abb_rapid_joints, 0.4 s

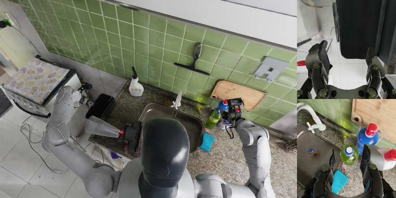R joints 96 18 -48 -122 -5 9 74, 428 -386 430, 84 21 -51, 24 -97 0, 49. L joints 140 33 -124 -60 -23 -29 -50, 533 507 224, 35 -13 -93, -34 -94 0, 70. Camera -100 39 1296, 55 3 -84, 7 -100 2
T_ROB_R: MoveAbsJ [96.3,18.1,-47.6,-122.3,-4.9,9.2,74.0], vmax, fine, tool0;
T_ROB_R: g_MoveTo 48.8;
T_ROB_L: MoveAbsJ [140.1,33.0,-124.4,-60.1,-22.8,-29.2,-50.4], vmax, fine, tool0;
T_ROB_L: g_MoveTo 70.2;

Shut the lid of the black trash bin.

Stop;
